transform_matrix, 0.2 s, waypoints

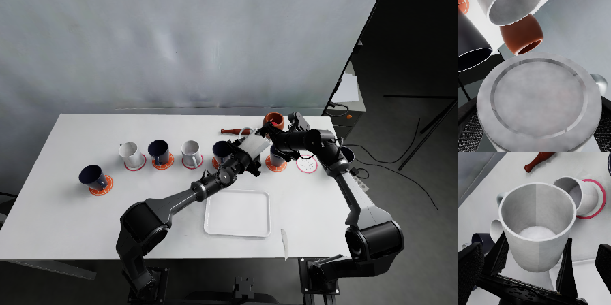R 384 -131 280, 52 43 -73, -35 -67 -65, 98. L 408 -72 209, 82 -43 -37, 57 66 49, 79. Camera -94 26 952, 55 -2 -84, -4 -100 0
right matrix: 0.774 -0.354 0.525 0.384 -0.601 -0.671 0.435 -0.131 0.198 -0.652 -0.732 0.280; gripper: 0.098
left matrix: -0.035 0.566 0.824 0.408 0.611 0.664 -0.430 -0.072 -0.791 0.489 -0.369 0.209; gripper: 0.079

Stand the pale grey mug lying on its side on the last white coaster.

right gripper: 0.099
left matrix: -0.034 0.565 0.824 0.408 0.611 0.664 -0.430 -0.072 -0.791 0.490 -0.368 0.209; gripper: 0.038
